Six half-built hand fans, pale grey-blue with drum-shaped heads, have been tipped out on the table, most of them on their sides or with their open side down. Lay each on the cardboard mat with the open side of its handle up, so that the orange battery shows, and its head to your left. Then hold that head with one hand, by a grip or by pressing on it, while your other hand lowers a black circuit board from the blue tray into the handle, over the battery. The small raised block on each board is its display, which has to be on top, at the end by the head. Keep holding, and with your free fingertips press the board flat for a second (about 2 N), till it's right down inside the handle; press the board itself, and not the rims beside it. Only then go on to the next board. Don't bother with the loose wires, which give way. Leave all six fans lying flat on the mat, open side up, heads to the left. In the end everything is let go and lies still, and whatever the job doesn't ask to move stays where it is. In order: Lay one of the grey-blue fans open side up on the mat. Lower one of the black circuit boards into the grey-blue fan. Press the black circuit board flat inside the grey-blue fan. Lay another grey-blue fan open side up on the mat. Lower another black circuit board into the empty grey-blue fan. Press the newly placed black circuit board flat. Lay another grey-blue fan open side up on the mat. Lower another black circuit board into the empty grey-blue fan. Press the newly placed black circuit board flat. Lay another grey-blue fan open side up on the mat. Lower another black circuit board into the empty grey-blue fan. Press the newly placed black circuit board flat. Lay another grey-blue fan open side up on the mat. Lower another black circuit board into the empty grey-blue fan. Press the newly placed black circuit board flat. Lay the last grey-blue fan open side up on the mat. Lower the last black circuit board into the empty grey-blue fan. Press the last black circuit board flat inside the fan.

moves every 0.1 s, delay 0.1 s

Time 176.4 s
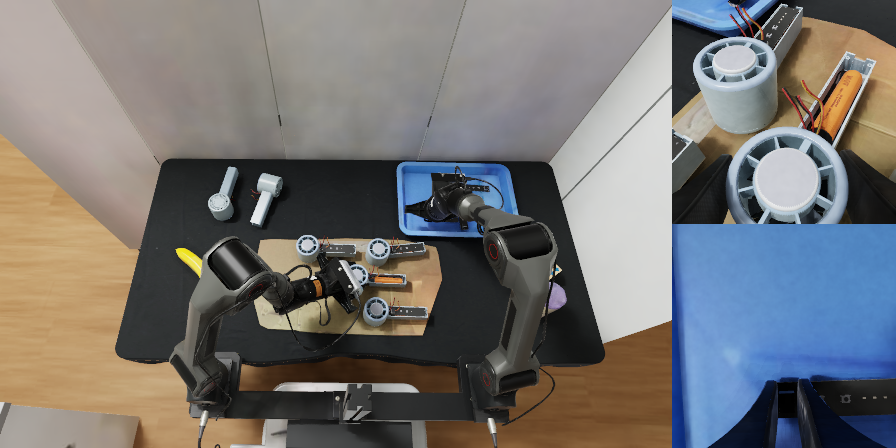C563 R563751386502595531600499496008 L514742340576551540547500412059

R497502501 L499502499
R497501501
R497500501500500500516
R498500501500500500516 L499502499
R499500501500500500511
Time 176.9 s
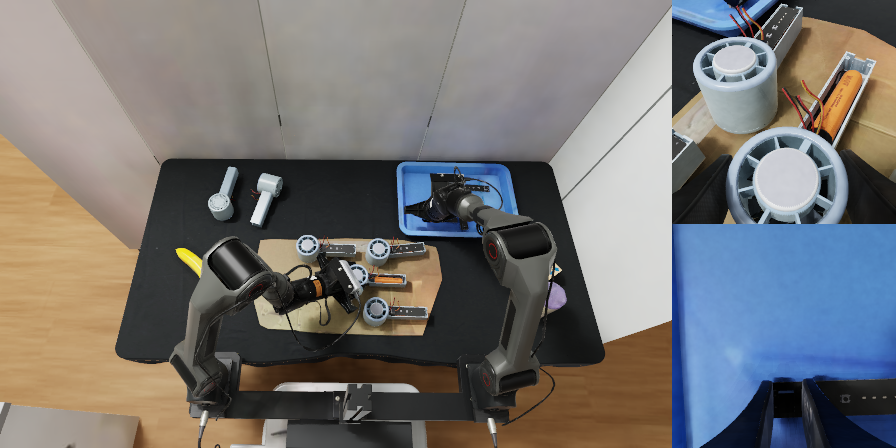C563 R563751386502595531600499497013 L514742340576551540547500412059

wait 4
R500499500
hold
R500491498
R500484497
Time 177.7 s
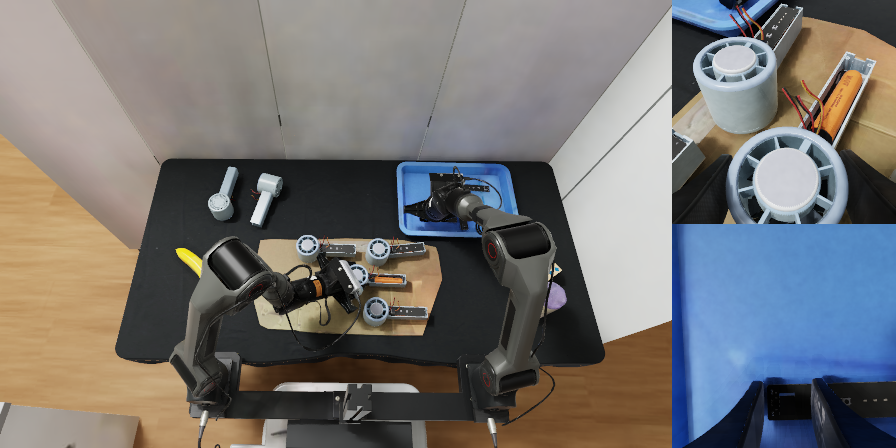C563 R563751387502595531600499497024 L514742340576551540547500412059

R501473495500499499500
R500463495501498500500
R501464496501492498514
R502470497500487497514
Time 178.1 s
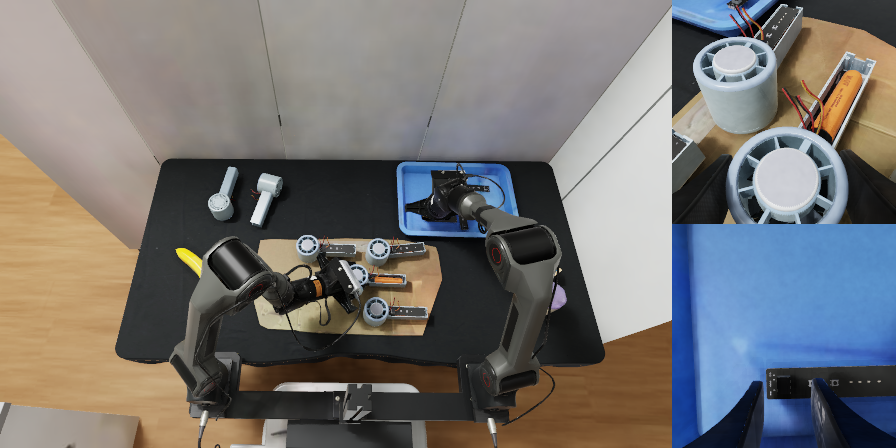C563 R563745385503595530600498498027 L514742340576551540547500412059

R503480498498482495508
R505485499498478494500
R506487499497477495500 L499502499
R508488499497477495500 L499502499
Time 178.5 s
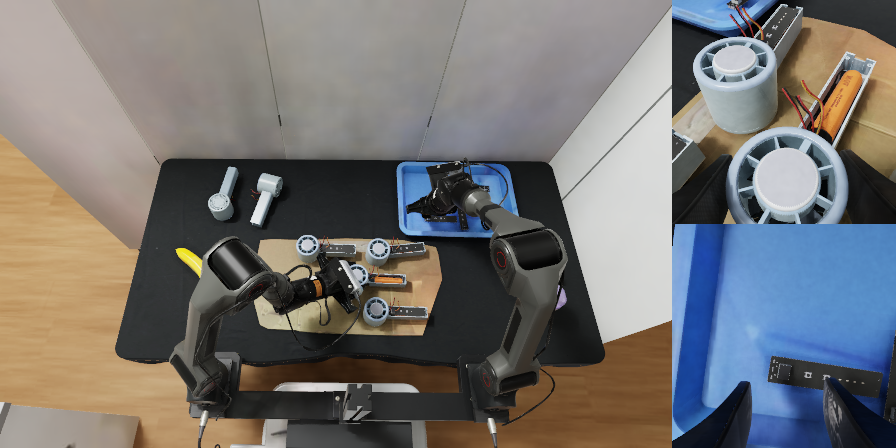C563 R562740385501596529598494516038 L514742340576551540547500412059

R508489499497477496500
R506491499497476497500
R506493499497476498500
R506494499496476498500
